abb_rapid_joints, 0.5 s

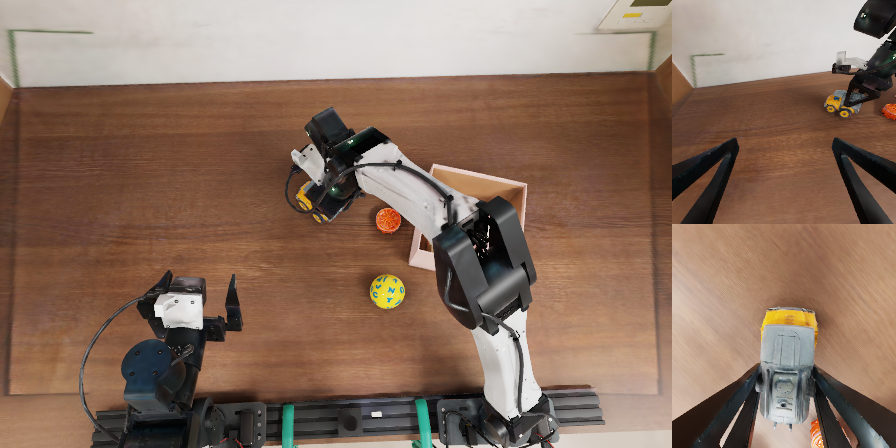R joints 32 131 105 -50 -9 -15, 410 37 54, 12 27 -95, 74 -66 -9, 50. L joints 0 2 7 -23 2 6, 226 241 158, 95 -3 -30, -6 -99 -10, 99. Camera 69 26 794, 36 -1 -93, -3 -100 0
T_ROB_R: MoveAbsJ [32.3,130.6,104.9,-49.5,-8.8,-14.6], vmax, fine, tool0;
T_ROB_R: g_MoveTo 50.1;
T_ROB_L: MoveAbsJ [-0.2,1.6,6.8,-22.9,2.1,6.4], vmax, fine, tool0;
T_ROB_L: g_MoveTo 99.3;

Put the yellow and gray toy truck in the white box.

T_ROB_R: MoveAbsJ [25.8,112.3,100.4,-59.6,-6.6,-6.4], vmax, fine, tool0;
T_ROB_R: g_MoveTo 31.8;
